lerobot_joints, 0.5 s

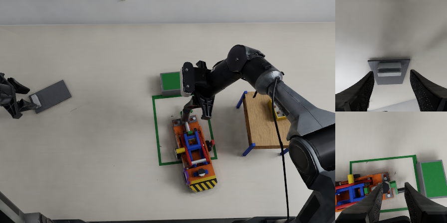R joints 19 112 -83 33 60 -87, 354 -63 137, 0 51 -86, 100 2 1, 37. L joints 33 133 -90 -33 61 -69, 417 440 38, 25 -42 -87, 87 50 1, 60. Camera 3 3 850, 41 -1 -91, -2 -100 0
{"right_j1.pos": 19.5, "right_j2.pos": 111.8, "right_j3.pos": -82.6, "right_j4.pos": 33.1, "right_j5.pos": 60.3, "right_j6.pos": -86.8, "right_grip.pos": 37, "left_j1.pos": 33.1, "left_j2.pos": 132.8, "left_j3.pos": -90.4, "left_j4.pos": -33.2, "left_j5.pos": 60.9, "left_j6.pos": -69.4, "left_grip.pos": 61}

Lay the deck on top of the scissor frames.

{"right_j1.pos": 19.5, "right_j2.pos": 111.8, "right_j3.pos": -82.6, "right_j4.pos": 33.1, "right_j5.pos": 60.3, "right_j6.pos": -86.8, "right_grip.pos": 37, "left_j1.pos": 31.6, "left_j2.pos": 134.2, "left_j3.pos": -89.2, "left_j4.pos": -34.2, "left_j5.pos": 58.7, "left_j6.pos": -68.5, "left_grip.pos": 59}
